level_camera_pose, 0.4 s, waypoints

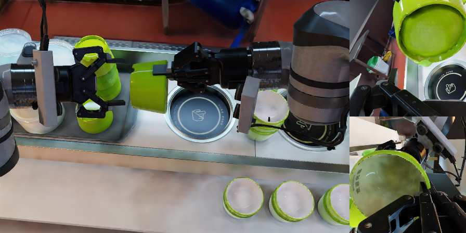R -29 458 350, -99 14 5, -14 -99 1, 4. L -110 536 382, 92 30 26, -3 71 -70, 89. Camera 961, 0 88 48, 100 0 0
R493615338401514505486401501004 L472634346592530526497571430089

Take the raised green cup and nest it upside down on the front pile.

R493615338401514505486401501000 L481635346592530526497571430089
